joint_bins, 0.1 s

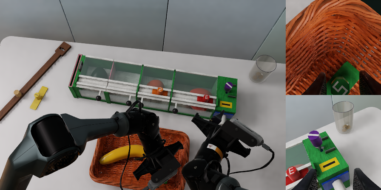R joints 54 91 -32 96 -63 -33, 314 -233 189, 82 -36 -44, -46 -88 -13, 36. L joints -50 133 -81 -35 51 108, 168 -82 42, -38 -32 -87, -66 75 1, 29. Camera 20 -35 939, 41 5 -91, 12 -99 0

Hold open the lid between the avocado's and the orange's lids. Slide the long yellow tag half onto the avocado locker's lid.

128 128 128 128 128 128 93 132 119 136 127 125 124 92
